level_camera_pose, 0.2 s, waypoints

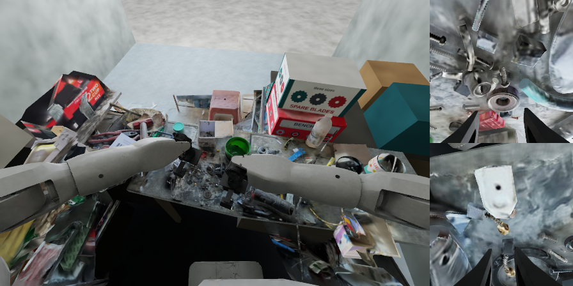R 69 734 266, 0 100 -1, -92 1 38, 21. L -108 732 418, 12 96 25, -91 0 42, 42. Base. Head 0 55. Camera 766, -1 82 57, 100 1 0
R517683317500600499408501538021 L473683354512596525409500542042 B500500500 E500500

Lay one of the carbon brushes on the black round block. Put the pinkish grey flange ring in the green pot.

R516684317501600499408501538022 L473684355512596525409500542042
